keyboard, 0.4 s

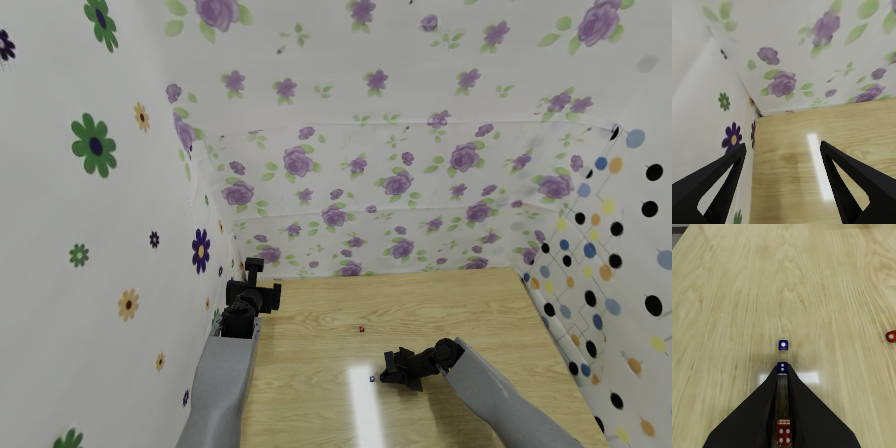R 137 915 271, -71 70 -4, -5 1 100, 11. L -216 722 448, -6 60 79, 99 14 -3, 89. Base. Camera 930, 0 73 69, 100 0 0

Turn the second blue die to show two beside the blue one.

R> a1 w2 x2
